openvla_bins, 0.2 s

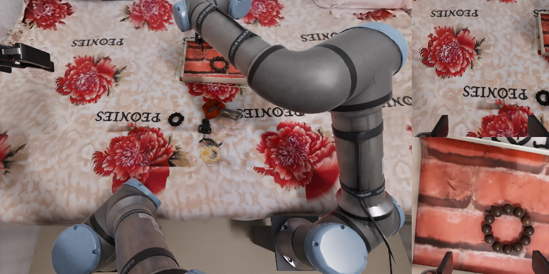R 29 -378 874, 0 41 91, 99 -11 5, 87. L -374 -149 437, -2 -8 100, 100 -2 2, 88. Camera 763, 0 -39 -92

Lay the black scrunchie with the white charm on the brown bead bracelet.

112 144 125 126 120 106 255 128 128 128 128 128 128 255
